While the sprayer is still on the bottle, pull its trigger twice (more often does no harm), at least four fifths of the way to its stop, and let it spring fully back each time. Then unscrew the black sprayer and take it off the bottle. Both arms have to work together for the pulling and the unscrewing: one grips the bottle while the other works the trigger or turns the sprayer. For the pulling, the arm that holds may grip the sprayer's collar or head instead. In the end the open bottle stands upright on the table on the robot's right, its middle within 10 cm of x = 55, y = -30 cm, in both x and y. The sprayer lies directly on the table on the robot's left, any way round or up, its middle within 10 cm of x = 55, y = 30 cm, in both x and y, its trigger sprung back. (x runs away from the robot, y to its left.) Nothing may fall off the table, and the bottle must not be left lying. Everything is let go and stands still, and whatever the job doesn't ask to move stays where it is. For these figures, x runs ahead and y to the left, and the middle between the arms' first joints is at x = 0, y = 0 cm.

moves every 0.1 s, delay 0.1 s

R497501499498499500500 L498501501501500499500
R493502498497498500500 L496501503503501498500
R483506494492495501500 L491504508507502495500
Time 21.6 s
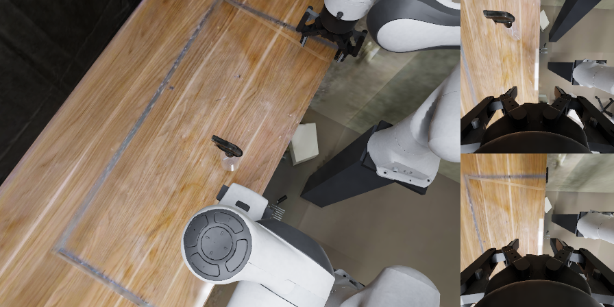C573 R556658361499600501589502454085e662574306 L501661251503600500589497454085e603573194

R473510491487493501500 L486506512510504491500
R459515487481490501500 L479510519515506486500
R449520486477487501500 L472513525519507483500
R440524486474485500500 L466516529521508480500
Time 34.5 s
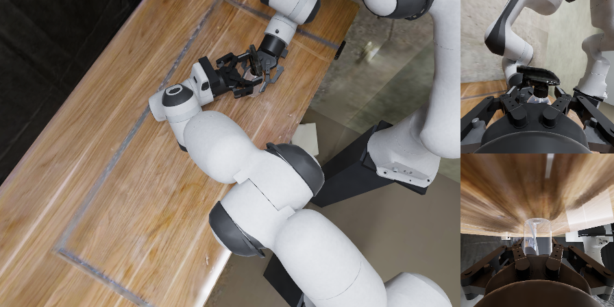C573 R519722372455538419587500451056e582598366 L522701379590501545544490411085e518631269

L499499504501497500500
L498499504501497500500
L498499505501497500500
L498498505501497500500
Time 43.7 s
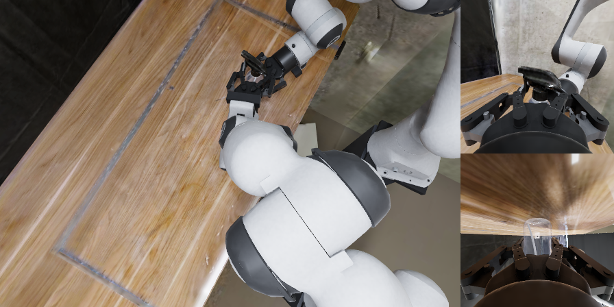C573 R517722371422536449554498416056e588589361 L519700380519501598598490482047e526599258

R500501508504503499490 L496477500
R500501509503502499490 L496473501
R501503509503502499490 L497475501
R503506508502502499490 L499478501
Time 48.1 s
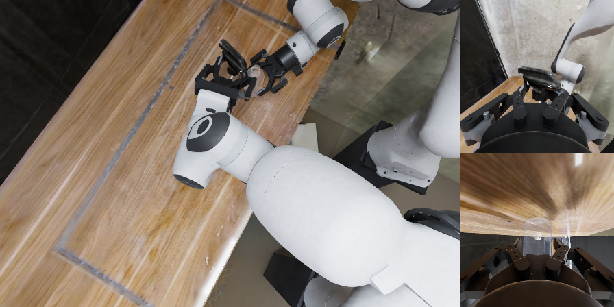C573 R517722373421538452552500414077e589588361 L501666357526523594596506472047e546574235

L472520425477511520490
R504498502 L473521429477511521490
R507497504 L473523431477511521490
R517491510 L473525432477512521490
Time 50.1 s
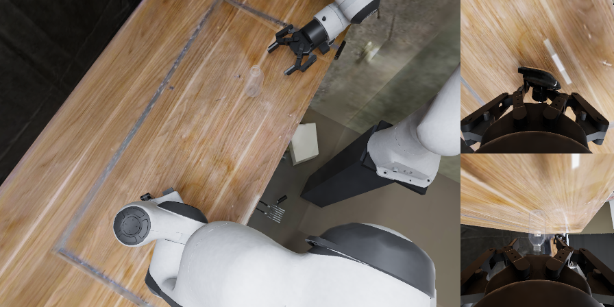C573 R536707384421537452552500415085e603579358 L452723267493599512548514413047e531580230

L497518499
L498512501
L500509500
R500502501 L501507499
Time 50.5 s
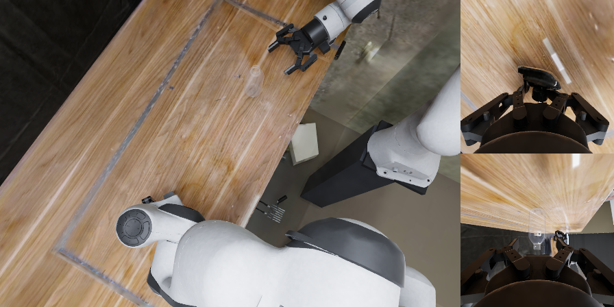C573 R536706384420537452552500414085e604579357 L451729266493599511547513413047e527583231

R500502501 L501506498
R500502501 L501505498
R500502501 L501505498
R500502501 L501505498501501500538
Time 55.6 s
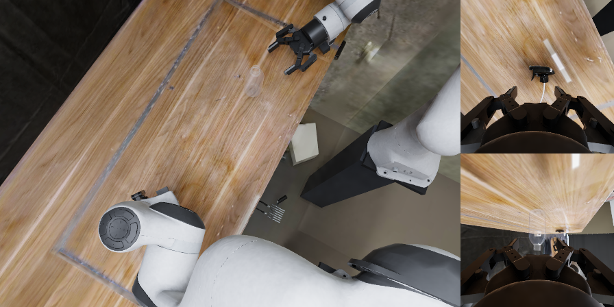C573 R536706385421538452552500414085e604579358 L451707266492599512546514412085e541574225

hold
hold
hold
hold
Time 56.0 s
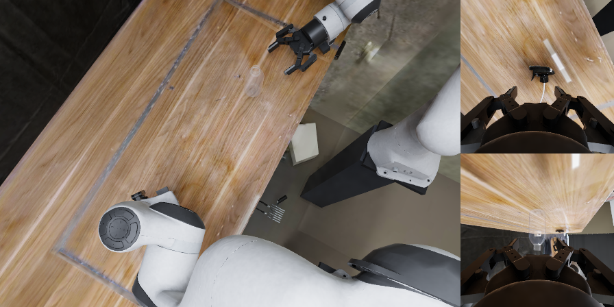C573 R536706385421538452552500414085e604579358 L451707266492599512546514412085e541574225

done
